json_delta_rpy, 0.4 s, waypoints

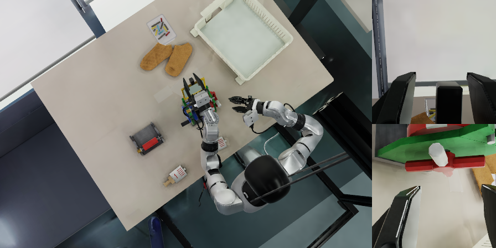R 298 -107 140, 63 60 -49, 64 -5 77, 39. L 460 3 263, 97 -9 22, -10 -100 1, 37. Camera 188 191 1474, 11 -7 -99, -55 -84 0

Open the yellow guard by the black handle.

{"right": {"position": {"x": -0.2, "y": 0.2, "z": 0.2}, "grip": 0.46}, "left": {"position": {"x": -22.2, "y": 1.4, "z": 15.6}, "rotation": {"roll": 0.8, "pitch": 1.3, "yaw": 0.1}, "grip": 0.46}}
